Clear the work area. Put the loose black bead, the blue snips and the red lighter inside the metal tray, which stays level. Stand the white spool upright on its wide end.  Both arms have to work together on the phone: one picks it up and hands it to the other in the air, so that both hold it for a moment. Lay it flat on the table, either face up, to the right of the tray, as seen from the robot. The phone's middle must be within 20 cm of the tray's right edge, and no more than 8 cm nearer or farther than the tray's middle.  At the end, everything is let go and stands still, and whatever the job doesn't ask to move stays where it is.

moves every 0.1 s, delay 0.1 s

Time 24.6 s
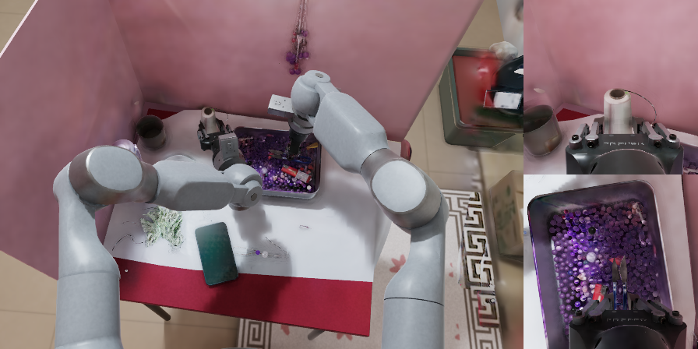C565 R525781392494600499527502596021e568673315 L468768414469539587595507531041e432673325

L501505502505497497500e495524499
L499507500502498498500
L498506501
L500506501
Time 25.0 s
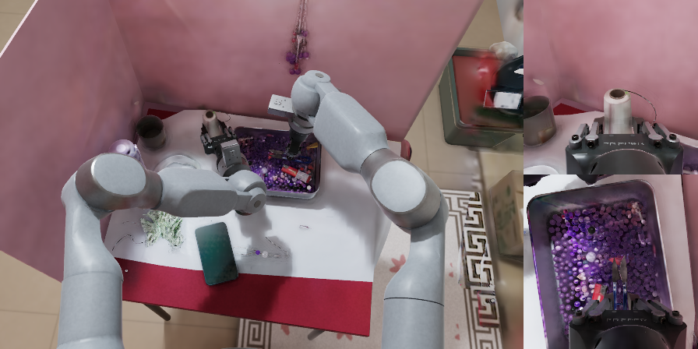C565 R525781392495600499527502596021e568673316 L467771414467537587594504534041e432679324

L501504501e493515498
L502501500e493512498
L498501499
hold
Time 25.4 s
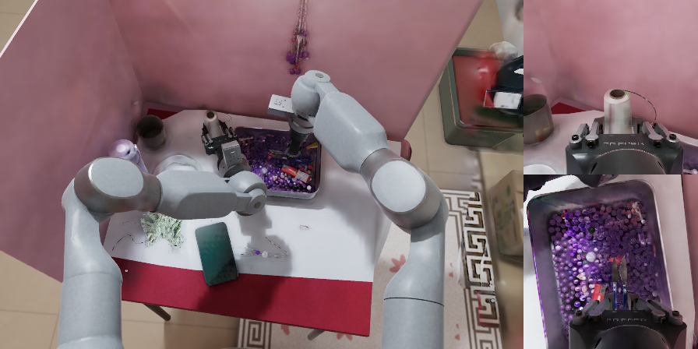C565 R525781392495600499527502596021e568673315 L468771415468536587594504533041e431682324

hold
hold
R500500500501500501540 L499500500500499500540
R500500500501500501540 L499500500500499500540
R500499499500500500540 L500500501500500500540
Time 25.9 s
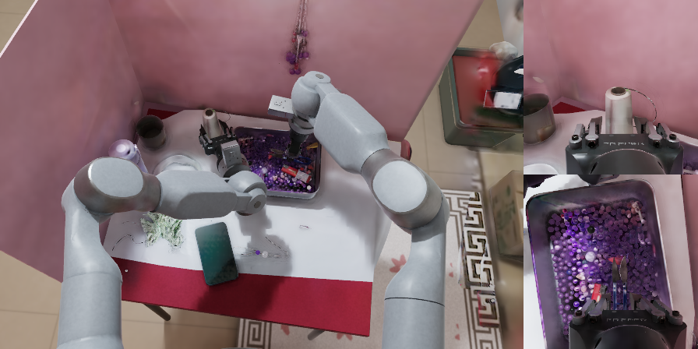C565 R525782392494600499527502596054e568673315 L468771415467536587594504534075e431682324

R499498500500500500540 L501500500500500500533
R499499501500500500540 L501500500500500500521
R501500501500500500530 L501500500500500500511
R501500501500500500514
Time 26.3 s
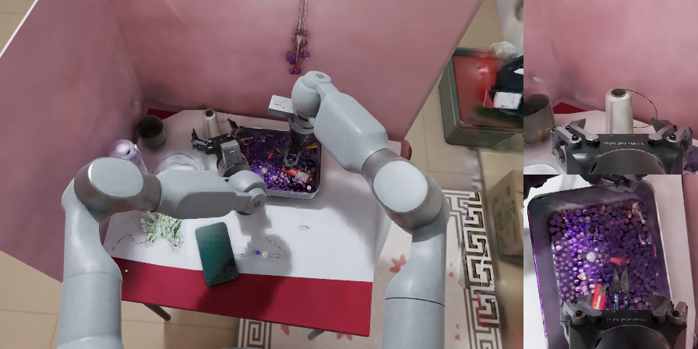C565 R525781392494600499527502596098e568673315 L468771415467536587594504534101e431682324

hold
hold
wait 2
R500490498 L504493490
R501480497500500502500 L508486480500501501500
